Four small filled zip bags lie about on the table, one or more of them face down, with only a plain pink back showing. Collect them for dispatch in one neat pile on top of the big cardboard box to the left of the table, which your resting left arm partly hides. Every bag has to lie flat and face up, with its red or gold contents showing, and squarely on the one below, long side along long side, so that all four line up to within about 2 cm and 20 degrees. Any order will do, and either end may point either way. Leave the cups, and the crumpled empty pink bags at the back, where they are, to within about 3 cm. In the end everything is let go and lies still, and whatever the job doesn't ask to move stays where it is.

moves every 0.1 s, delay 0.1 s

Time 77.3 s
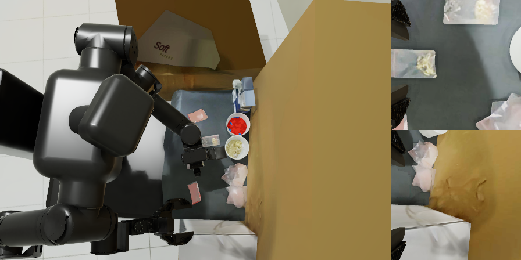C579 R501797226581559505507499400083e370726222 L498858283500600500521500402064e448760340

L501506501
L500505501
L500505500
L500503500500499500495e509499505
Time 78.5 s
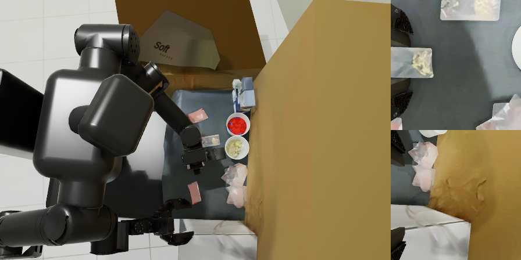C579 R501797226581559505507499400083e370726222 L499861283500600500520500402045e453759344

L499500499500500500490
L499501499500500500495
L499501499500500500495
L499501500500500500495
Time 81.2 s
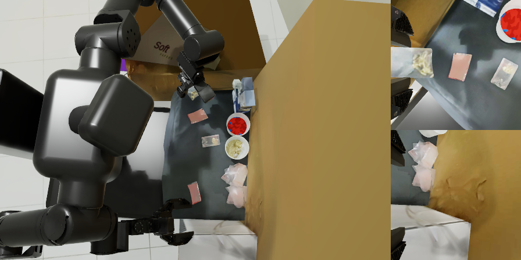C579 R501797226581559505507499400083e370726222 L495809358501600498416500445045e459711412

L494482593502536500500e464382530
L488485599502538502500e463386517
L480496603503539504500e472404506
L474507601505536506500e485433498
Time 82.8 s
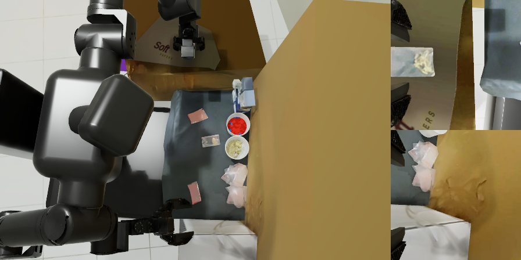C579 R501797226581559505507499400083e370726222 L492819403500600500400500499060e451681420

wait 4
L500491500500501500515
L500483500500503500515
L503469488500510499513
L507459476500516499506
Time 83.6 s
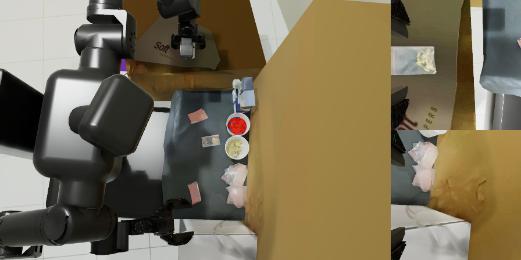C579 R501797226581559505507499400083e370726222 L492813402499600500400499505073e451678419

L511467457500521499500
L514480446500523499500
L514493436499523499500
L514500436499522499500
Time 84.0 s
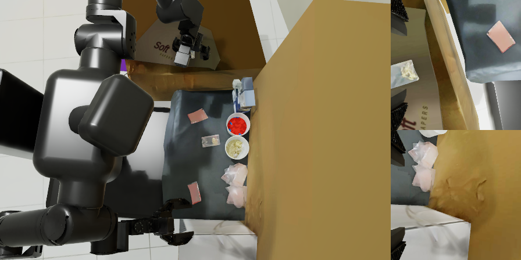C579 R501797226581559505507499400083e370726222 L497804383500600501407499536075e451680419

L513509436499522500500
L513516438498522500500
L512528444498522499500
L511536450499523499500
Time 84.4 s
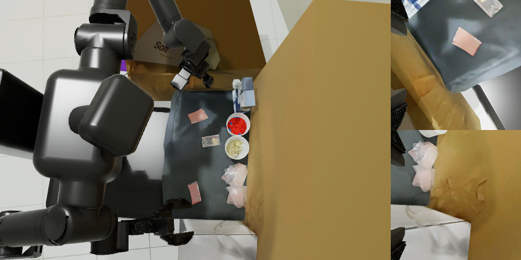C579 R501797226581559505507499400083e370726222 L501810359500600501423500564075e453704415

L509545458499522500500e502567471
L509550465499521500500e505556469
L507555474500518500500
L505557477500517500500
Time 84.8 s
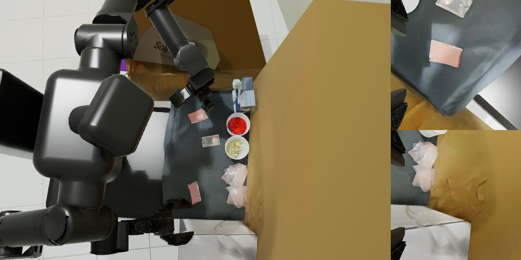C579 R501797226581559505507499400083e370726222 L504830345500600500446500584075e455728405

L504557484500514500500
L503556490500511500500
L502541497500506500500
L501526499500503500500
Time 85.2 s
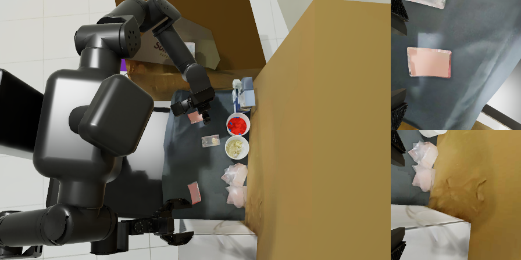C579 R501797226581559505507499400083e370726222 L505851340500600500460500592075e459738395

L503511500
L502503499
L503499499
L502499500
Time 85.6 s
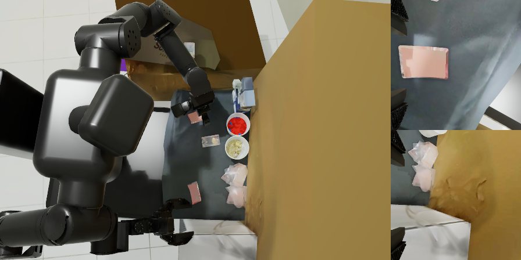C579 R501797226581559505507499400083e370726222 L505854340500600500461500592075e460740392

L502500500
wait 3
L501503499500501500495
L501507500500501500495
L501510500500501500495
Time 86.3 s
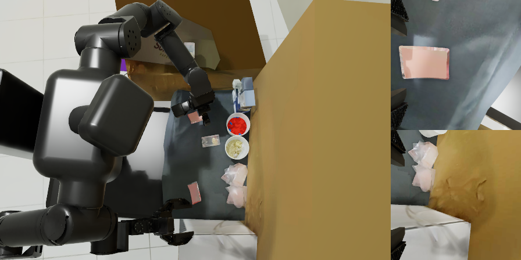C579 R501797226581559505507499400083e370726222 L506856340500600500462500592073e461740391

L501512501500501500495
L500511500
L500509501
L500506500
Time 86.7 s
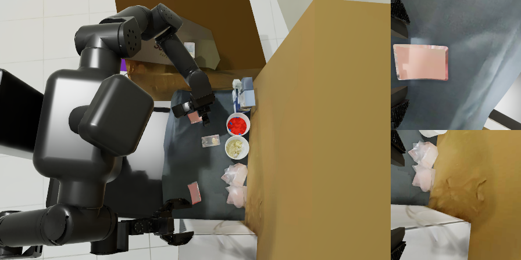C579 R501797226581559505507499400083e370726222 L506860341500600500463500593068e462742389

L501505500
L501503499500500500495
L500501500500500500495
L500500500500500500495
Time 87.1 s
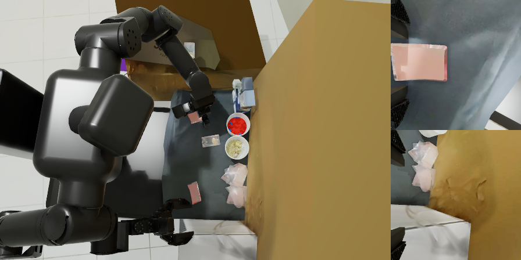C579 R501797226581559505507499400083e370726222 L506861341500600500463500593066e462742389

L500500500500500500490
L500500500500500500490
L500500500500500500490
L500500500500500500490
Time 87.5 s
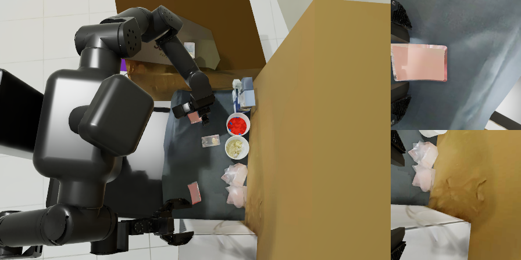C579 R501797226581559505507499400083e370726222 L506861341500600500463500593055e462742389

L500500500500500500490
L500500500500500500490
L500500500500500500490
L500500500500500500491
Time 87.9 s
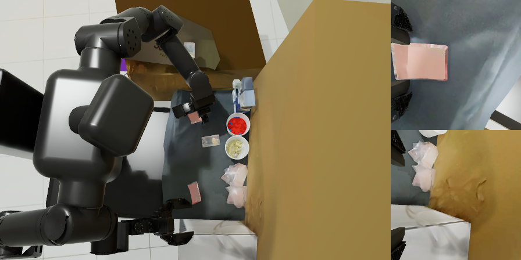C579 R501797226581559505507499400083e370726222 L506861341500600500463500593051e462742389

L500500500500500500495
L499500500500500500495
L499500500500500500495
L499500500500500500505
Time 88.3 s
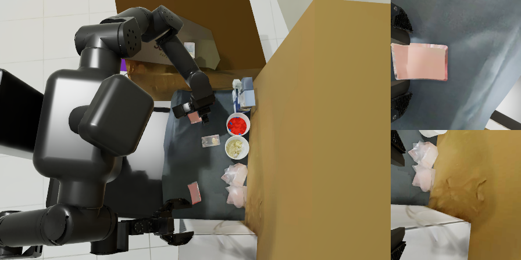C579 R501797226581559505507499400083e370726222 L506861341500600500463500593050e462742389

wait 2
L500499500500500500507
L500497500
L500488500500498500500
L499480500500495500500
L498472483500486500500
